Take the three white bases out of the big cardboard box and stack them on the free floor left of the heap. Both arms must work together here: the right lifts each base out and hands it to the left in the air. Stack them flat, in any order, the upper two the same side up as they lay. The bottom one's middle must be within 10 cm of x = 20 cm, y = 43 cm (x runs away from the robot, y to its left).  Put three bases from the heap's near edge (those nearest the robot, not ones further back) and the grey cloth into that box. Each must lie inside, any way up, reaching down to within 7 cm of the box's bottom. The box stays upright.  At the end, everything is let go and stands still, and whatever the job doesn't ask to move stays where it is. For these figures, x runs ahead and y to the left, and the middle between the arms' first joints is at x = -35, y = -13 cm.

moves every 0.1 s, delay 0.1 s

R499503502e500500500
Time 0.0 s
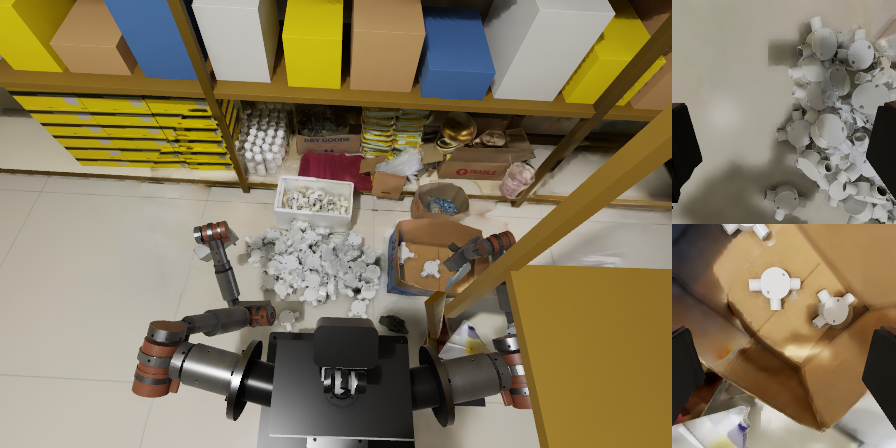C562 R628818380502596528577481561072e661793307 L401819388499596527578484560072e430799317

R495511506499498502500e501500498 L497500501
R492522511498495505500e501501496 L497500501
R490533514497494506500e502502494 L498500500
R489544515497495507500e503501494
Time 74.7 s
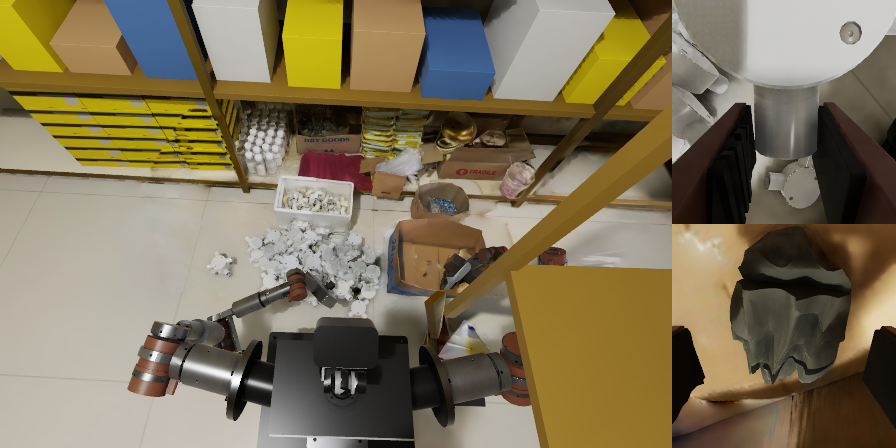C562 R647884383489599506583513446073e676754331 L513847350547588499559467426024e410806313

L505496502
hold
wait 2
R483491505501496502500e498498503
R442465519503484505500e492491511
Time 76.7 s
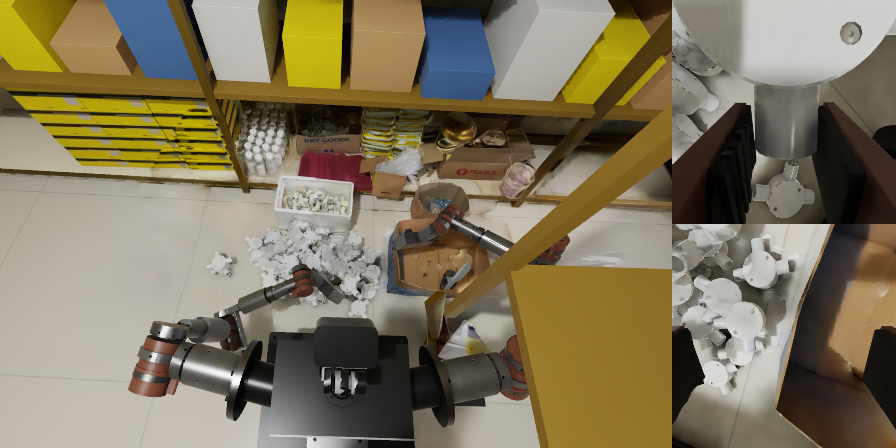C562 R570834388474596513592521534073e657749345 L514846350547588499560467427024e414805316

R394503399503477506500e442563493
R412490415504483509500e449554487
R444487447503491507500e467535488
R479494479501497503500e486514494
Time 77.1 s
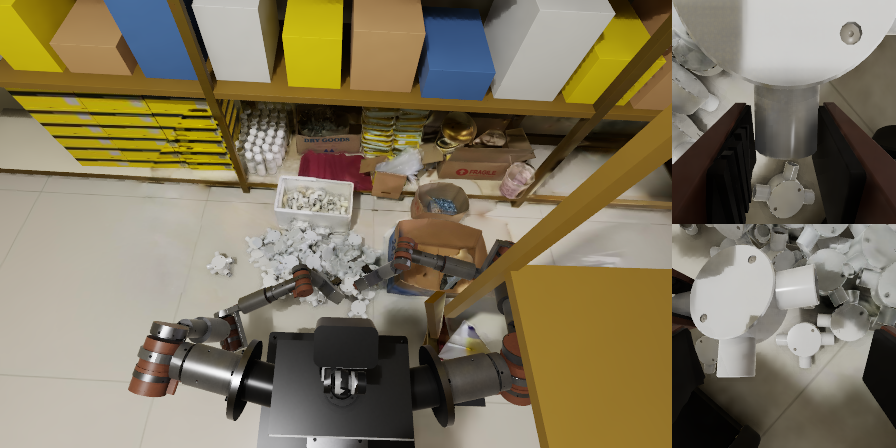C562 R536833357463592510579525556073e640768344 L514846350547588499560467427024e414805316

R495499496
hold
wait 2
L500495502501500499490
L501490504501499498490
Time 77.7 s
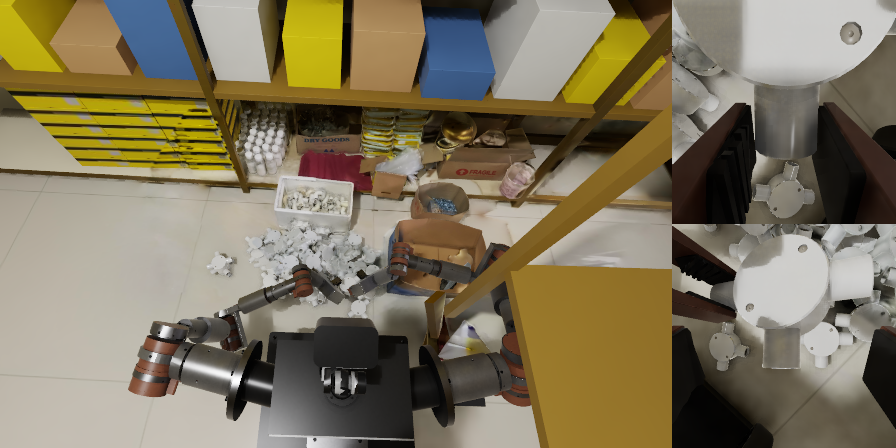C562 R532832354462592510578526557073e637771343 L514846350547588499560467427024e414805316

L502489504501499497490
L502489504502499497490
L501489504
L501489503
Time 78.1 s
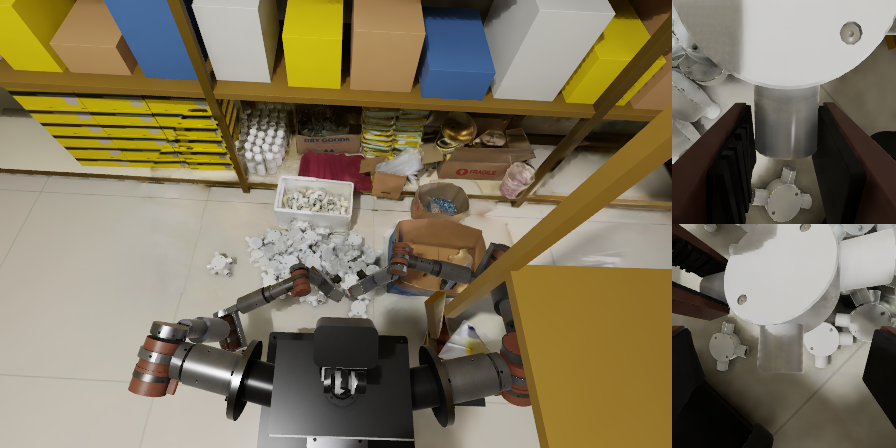C562 R532832354462592510578526557073e637771343 L515841351550586501560466427024e414804316

L501490503
L502491503
L502494502
L501495501
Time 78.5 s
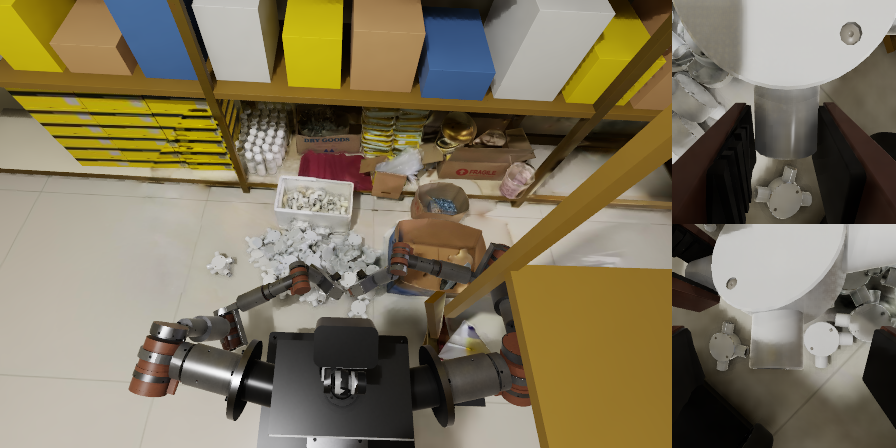C562 R532832354462592510578526557073e637771343 L514839353550587502560467427024e414804318

L500497501
hold
hold
hold
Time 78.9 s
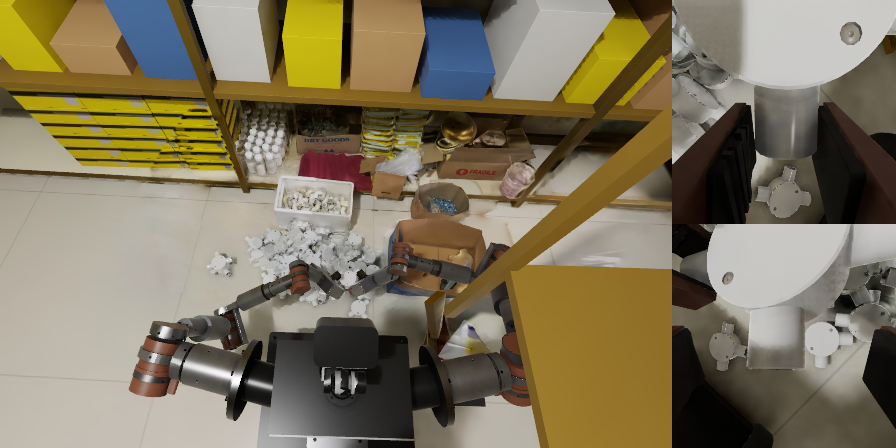C562 R532832354462592510578526557073e637771343 L514838353550587502560467427024e415803318

L502498500499499500490
L503496500
L503495501
L503496501500499501490
L502498500
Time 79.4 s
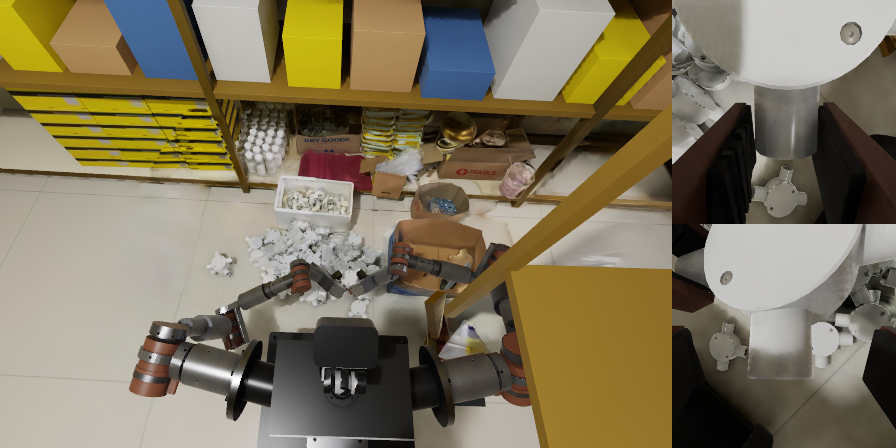C562 R532832354462592510578526557073e637771343 L516836353549587502561466429024e416803319

hold
hold
hold
R501500500500500500460
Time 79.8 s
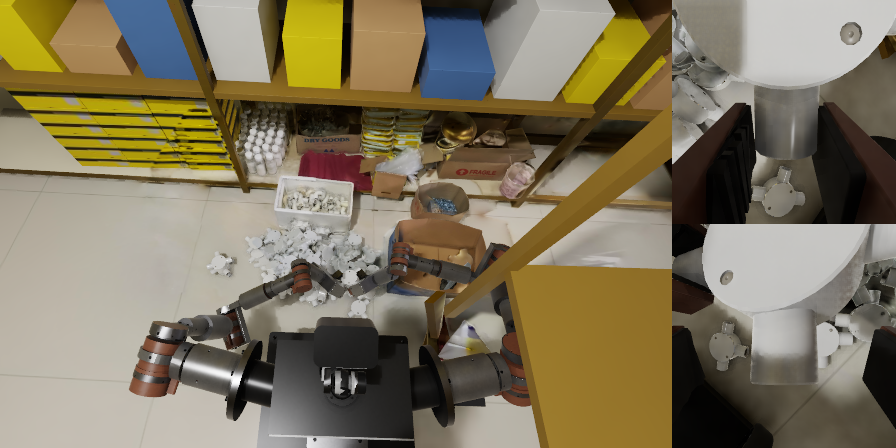C562 R532832354462592510578526557073e637771343 L516836353549587502562467429024e417803319

R501500500500500500460
R500500500500500500460
R500500500500500500463
R500500499500500500477
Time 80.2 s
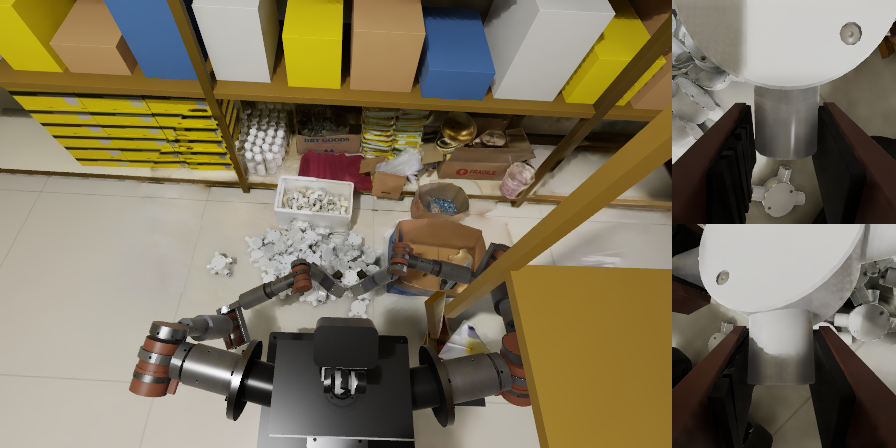C562 R533832354462592510578526557023e637771343 L516836353549587502562467429024e417803319

R500500500500500500478
R500500500500500500478
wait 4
L500500500500500500519
L500500500500500500519
L500500500500500500512
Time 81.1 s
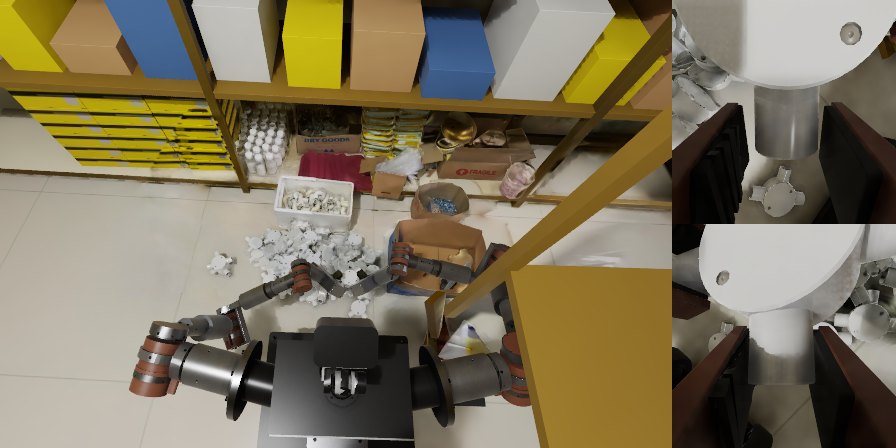C562 R533832354462592510578526557023e637771343 L516836353549587502562467429043e417803319

hold
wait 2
L498495500
L496490500
L495488501
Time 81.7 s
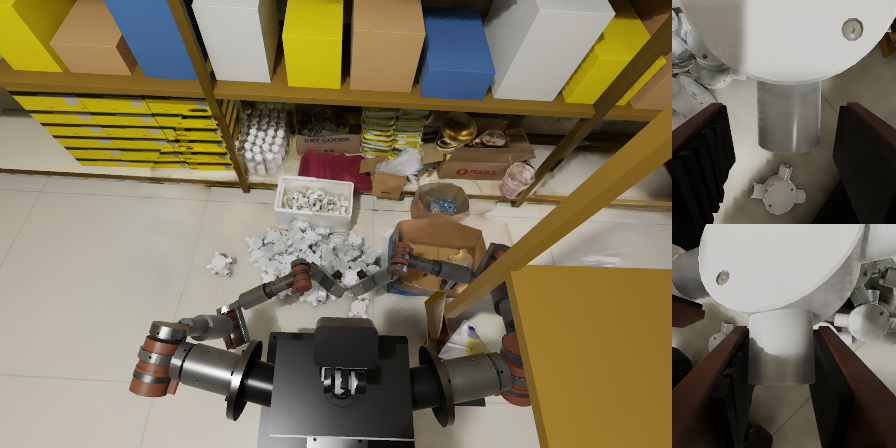C562 R533832354462592510578526557023e637771343 L515834353549587502562467429043e417803319

L494488501
L494489501
L495489501
L495488501
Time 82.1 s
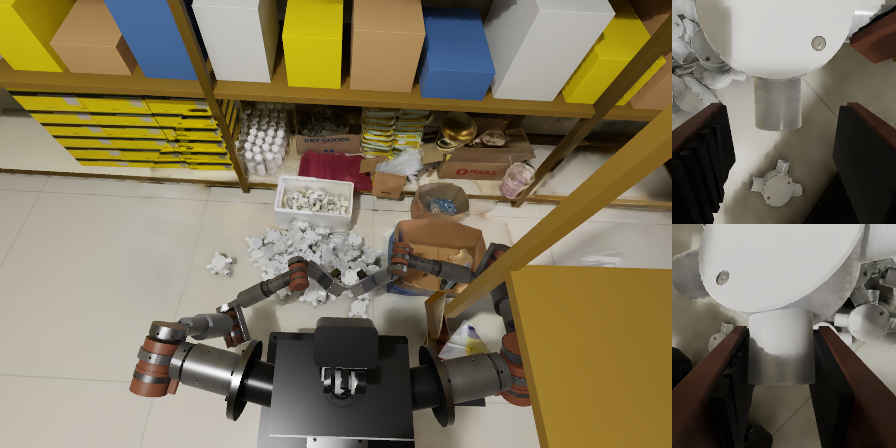C562 R533832354462592510578526557023e637771343 L513829353549587502561466428043e416802321

L495488501e495495509
L497493501e496496507
L499498501
hold
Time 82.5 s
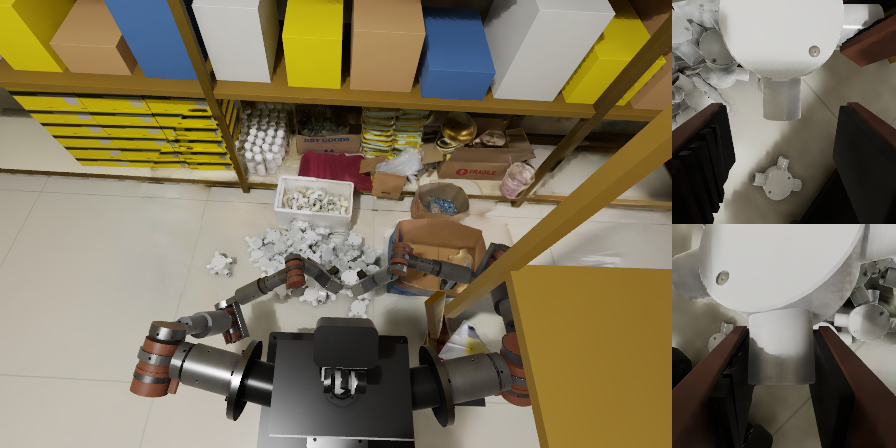C562 R533832354462592510578526557023e639771342 L512826354550587502562466429043e415801323

hold
R511504518500507501490e510502496
R545512563502525501490e535505486
R596519605505544500490e560505474
R639519618509551499490e573500466
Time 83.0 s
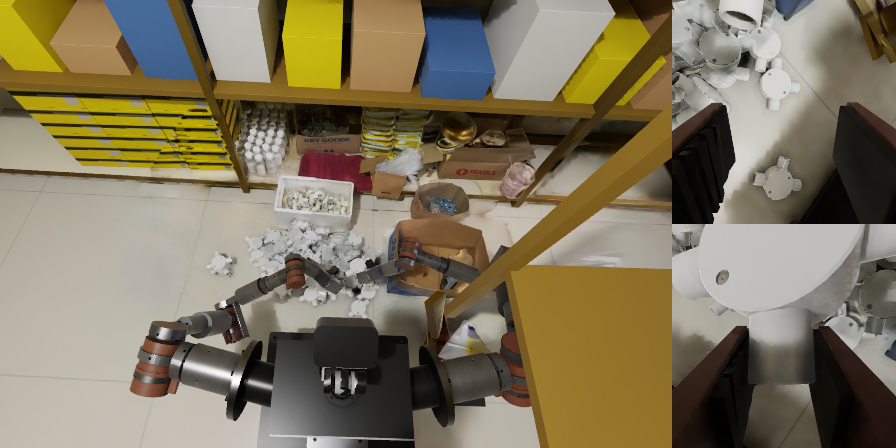C562 R552835378466590527592526528023e648772337 L512826354550587502562466429043e415801323

R592511566506529498490e544498478
R586505548505523497490e534495482
R581499545506522498490e530494483
R549500524504512497490e517495491
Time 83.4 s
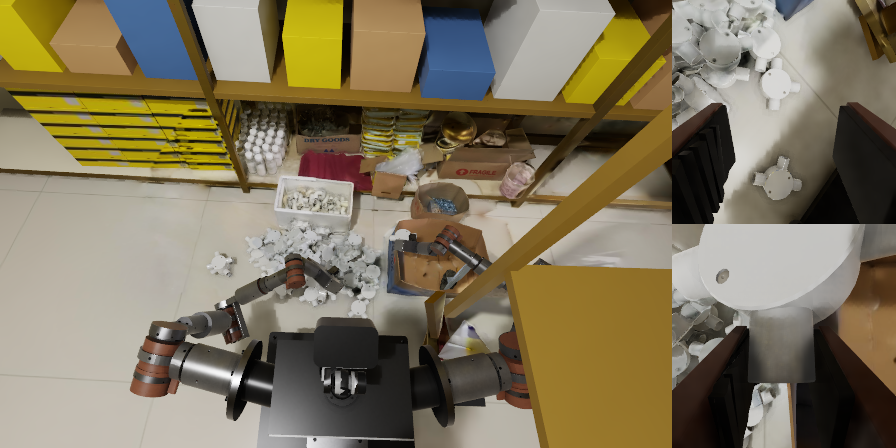C562 R596838405487587547597521488023e666771329 L512826354550587502562466429043e415801323

R508501503
hold
hold
hold
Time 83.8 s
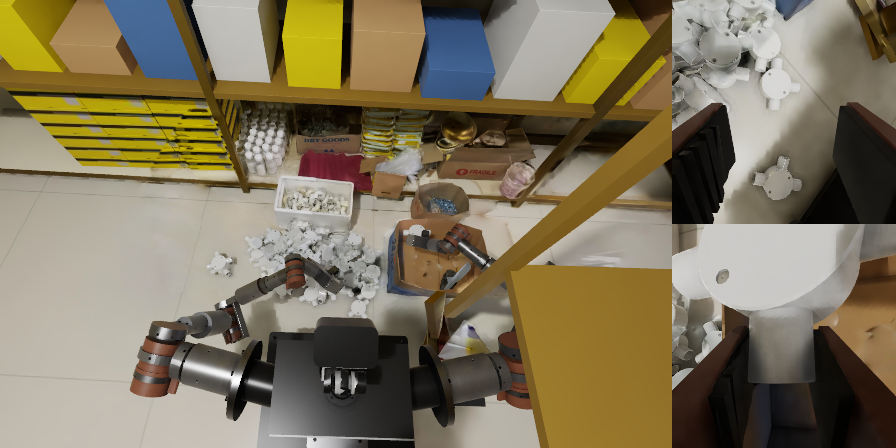C562 R598838406488587547597521486023e669772326 L512826354550587502562466429043e415801323

R506509505500504501490e499504497
R523534516500514503490e496516490
R548567521500524503490e492529479
R570592510499529502490e490536470
R581600490498529500490e491536466
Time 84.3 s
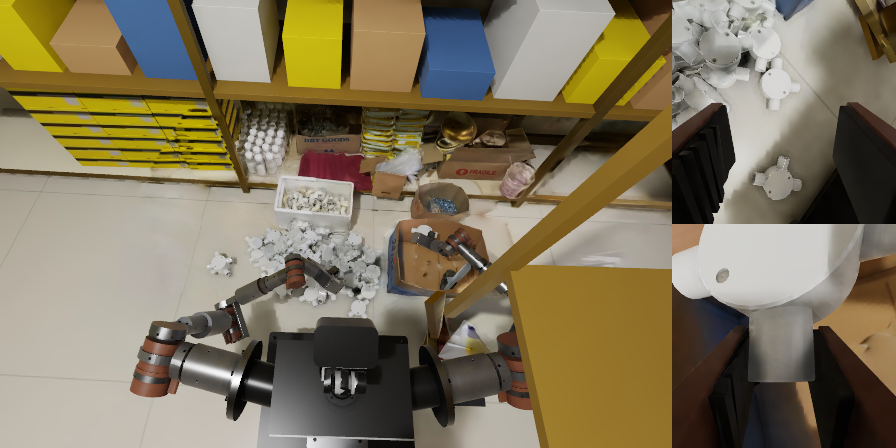C562 R616862413499586551587526458023e666779320 L512826354550587502562466429043e415801323

R575589475497523498490e492530468
R550559475497514498490e495519478
R519524487499506499490e498508490
R503505497
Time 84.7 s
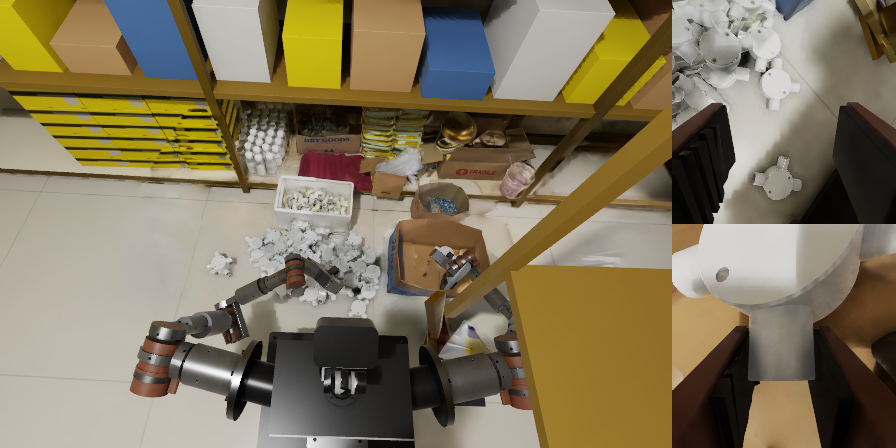C562 R638888404513587547575522438023e664789310 L512826354550587502562466429043e415801323

hold
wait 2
L499506498498499501500e498500500
L498521491491495502500e495501499
L495541482482490504500e491502497
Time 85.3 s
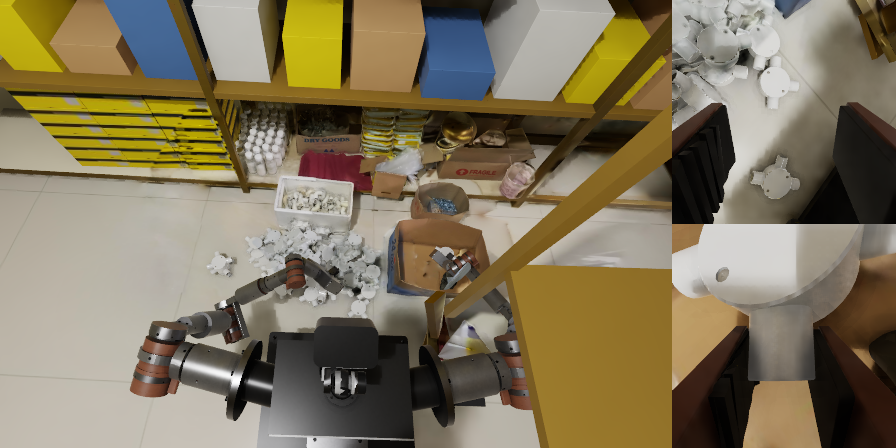C562 R638888404513587547575522438023e663789310 L512827353549587500563465431043e415801323

L489558474475485507500e488503496
L483568468471481509500e485504495
L477572464468476512500e483504495
L471571462467473514500e483503495
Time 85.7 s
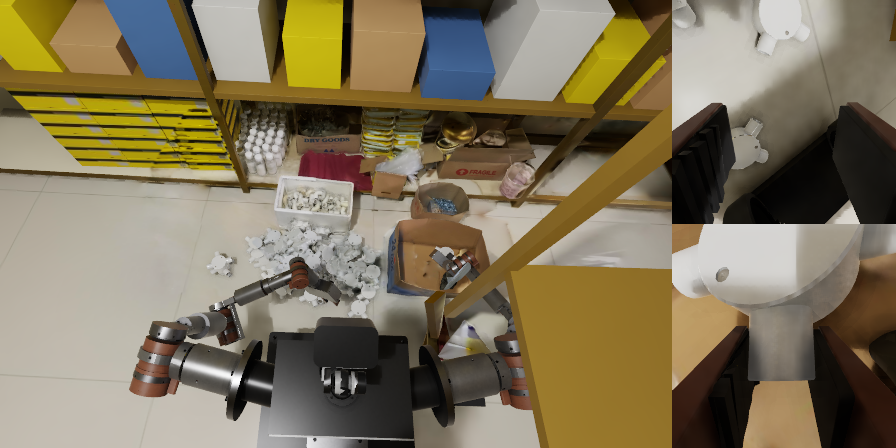C562 R638888404513587547575522438023e663789310 L506856339540588473584453474043e409802321

L468566463468471515500e483503494
L467559467471472515500e484503494
L469548473477475514500e486502495
L475535480483480512500e489501496
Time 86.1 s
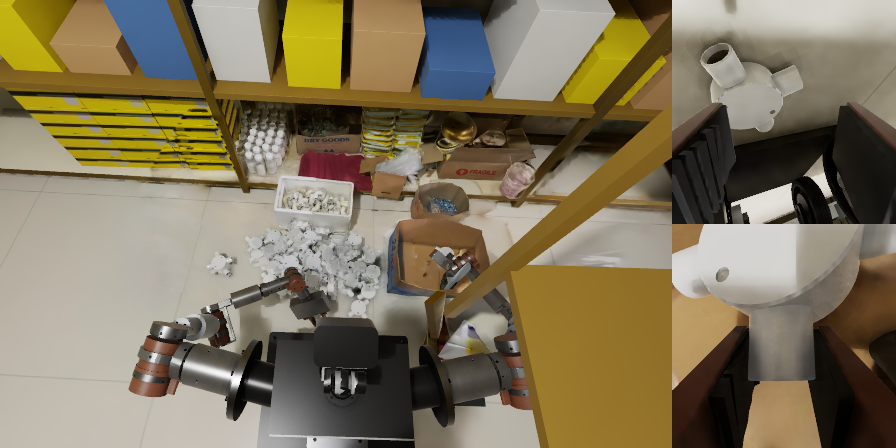C562 R638888404513587547575522438023e663789310 L493881326537580453592474528043e402803319

L484521488490488507500e494501498
L494508496496496503500e498500499
L499501499
hold
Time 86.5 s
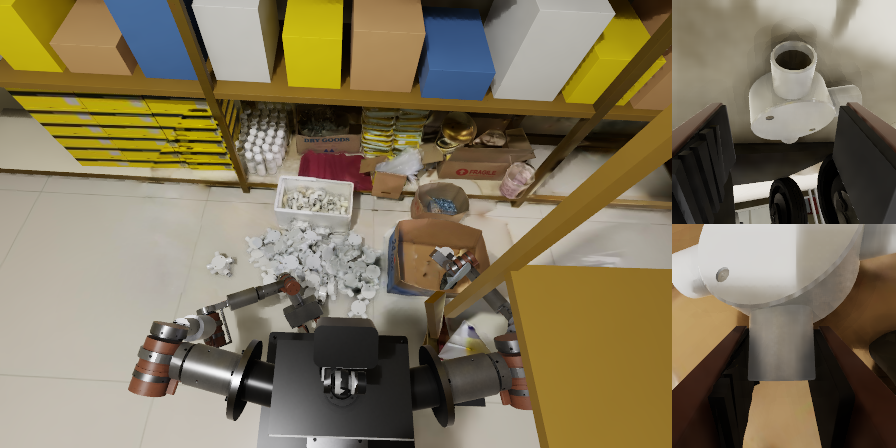C562 R638888404513587547575522438023e663789310 L488887323536579450591484539043e400804319

hold
hold
L504508500e506501500
L511521500e519501500
L512522499e522501500
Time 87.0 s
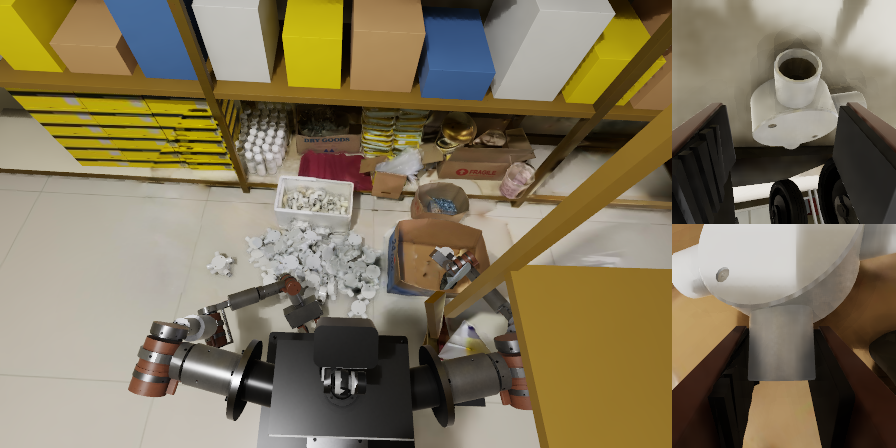C562 R638888404513587547575522438023e663789310 L489890322536579450590484539043e402804319

L507510499e511500500
L502501500
hold
hold
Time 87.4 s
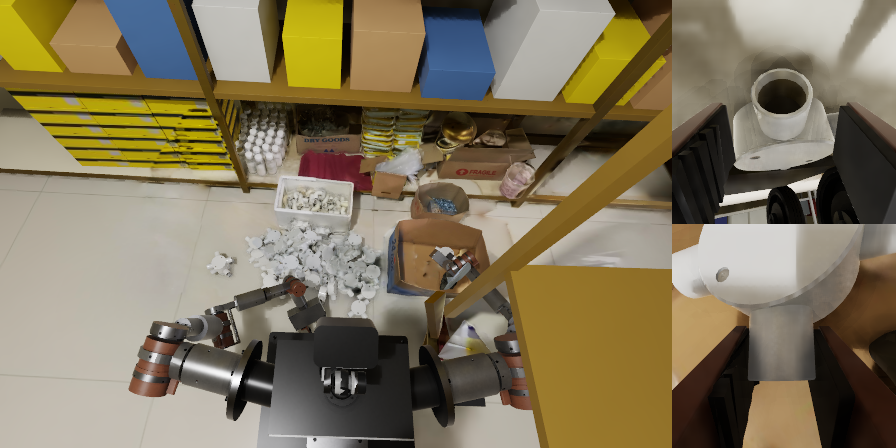C562 R638888404513587547575522438023e663789310 L491894322536578449591484539043e407804319

hold
R500505499 L500502500500500499493
R499510499 L500504500500500499493
R499511499499500500490 L500505500
R499510499 L500504501
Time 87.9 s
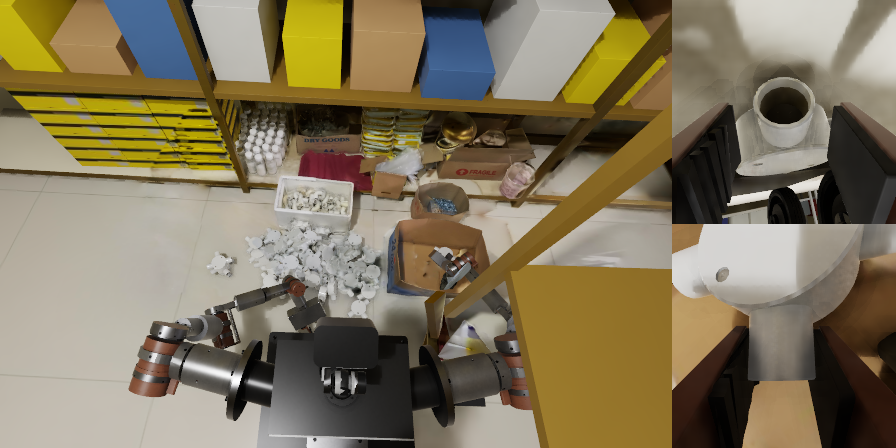C562 R638890404513587547575523438023e662790310 L491895322536578450590483539038e407804319

R500508499 L501503500
R499506500 L501503500
R500504500 L501503500500500500494
R500502500 L500502500500500500494
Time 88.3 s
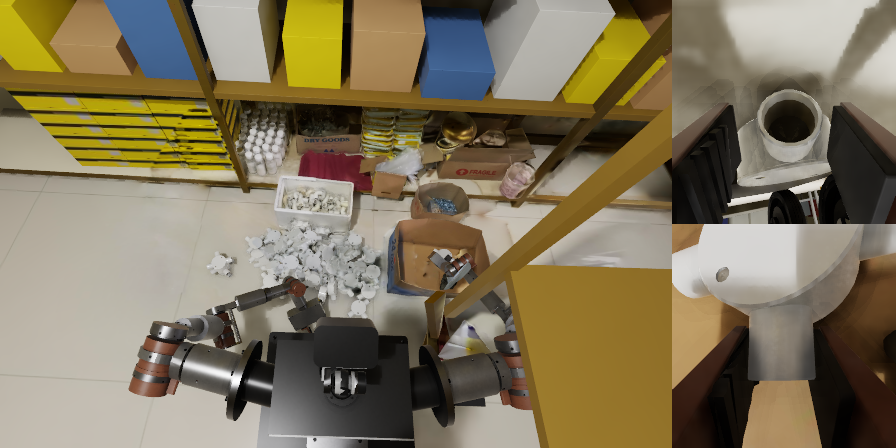C562 R637893404513588547575522437023e660791310 L491897322536578450590483539034e408804319

R500501500499500500514 L500500500500500500466
R500501500499500500511 L500500500500500500467
R500500501500500500505 L500500500500500500478
L500500500500500500478
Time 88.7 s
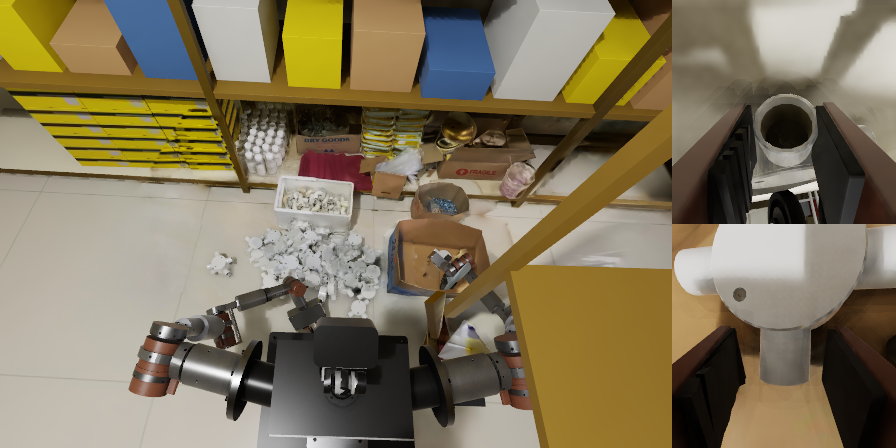C562 R638894404513588546575522437034e660791311 L491897322536578450590483539024e408804319

L500500500500500500478
hold
hold
R501495499500500500508 L500496500
R502489498500500500508 L500491500
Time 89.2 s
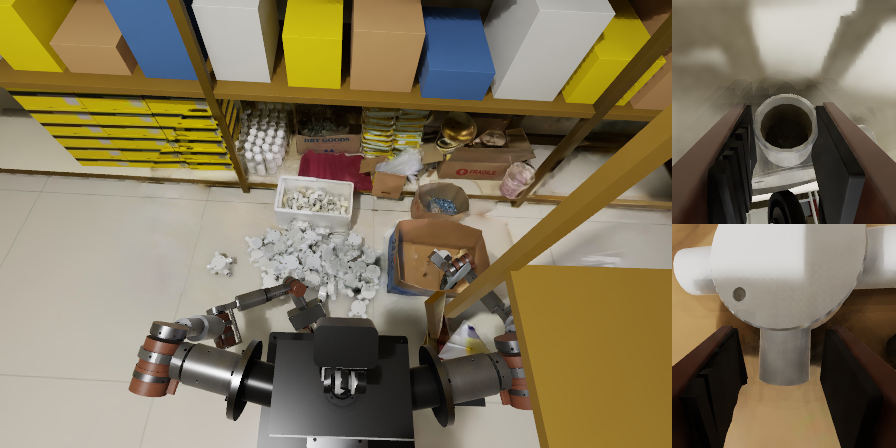C562 R637893404513588546575522437036e660791311 L491897322536578450590483539024e408804318

R502487498 L500489500
R503487498 L500490500e497502495
R502488498 L500490500e498502495
R502487498 L501489500
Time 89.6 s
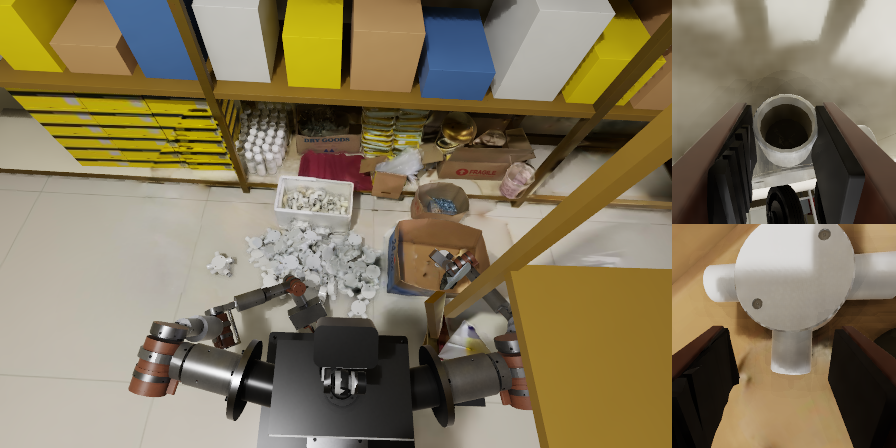C562 R638887404512588547575522438041e664789310 L492891322537578450590483539024e406804318

R503487498 L500489500
R503488498 L499490500
R502493499 L499495500
R501498500
